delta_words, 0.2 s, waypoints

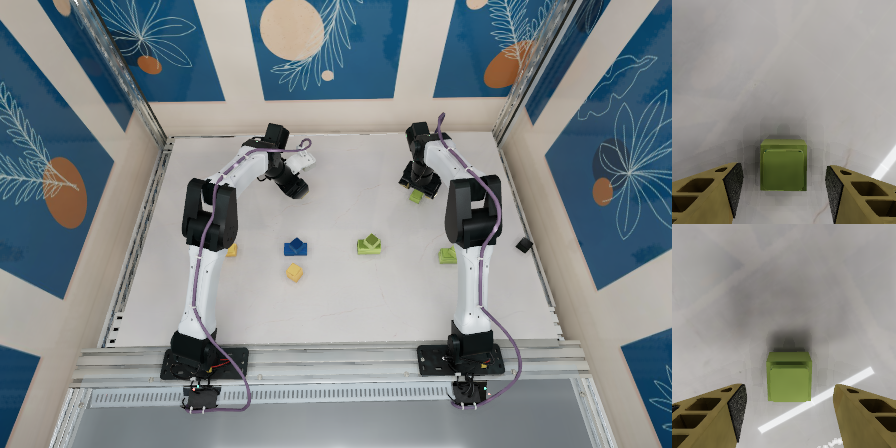R 247 897 661, 12 98 18, 84 0 -53, 54. L -121 903 681, 34 91 25, 61 -1 -79, 54. Camera 939, 0 86 52, 100 0 0

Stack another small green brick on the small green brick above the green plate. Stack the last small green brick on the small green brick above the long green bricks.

R left 1 down 27 near 5 tipaway 0 close 1 L left 1 down 22 near 2 tipaway 1 open 1
